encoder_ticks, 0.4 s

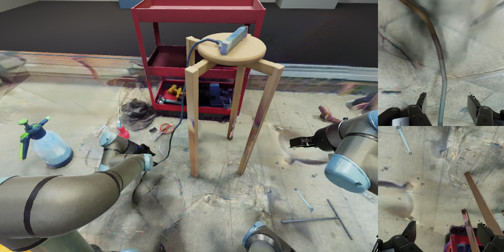R joints 45 -128 111 -96 -70 -41, 377 -335 415, 49 2 -87, -5 100 0, 88. L joints 91 -79 125 -148 -123 71, 497 309 101, 21 -52 -83, 94 34 3, 61. Camera -41 71 948, 69 4 -72, 4 -100 -2
2558,597,3316,954,1251,1584,88,3078,1148,3468,360,652,2851,61

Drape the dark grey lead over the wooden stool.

2558,597,3316,954,1251,1584,88,3049,1202,3468,314,653,2863,44
